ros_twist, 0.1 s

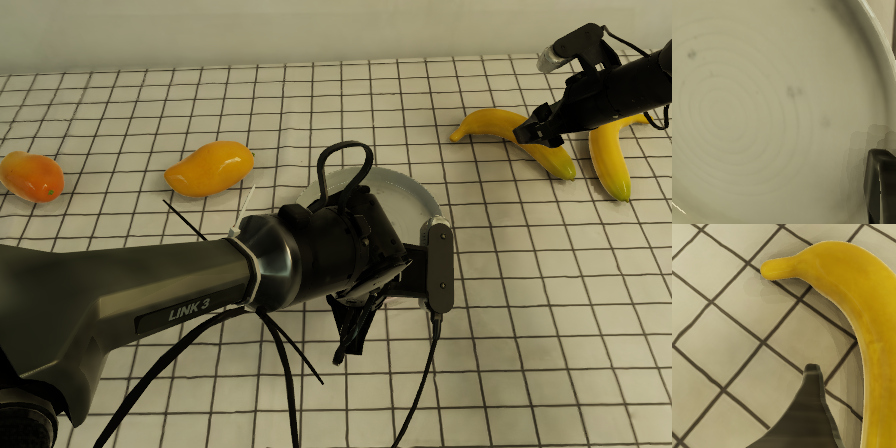R 597 -224 63, 48 43 -77, 62 -78 -5, 64. L 345 27 58, 40 -2 -92, -91 8 -40, 3. Camera 23 31 579, 62 3 -78, 0 -100 -4

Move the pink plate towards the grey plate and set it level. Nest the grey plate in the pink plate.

right_twist: {linear: {x: 0.012, y: -0.016, z: -0.003}, angular: {x: 0.00, y: -0.08, z: 0.04}}
right_gripper: {position: 0.064}
left_twist: {linear: {x: -0.001, y: -0.005, z: -0.010}, angular: {x: 0.00, y: 0.00, z: 0.00}}
left_gripper: {position: 0.000}
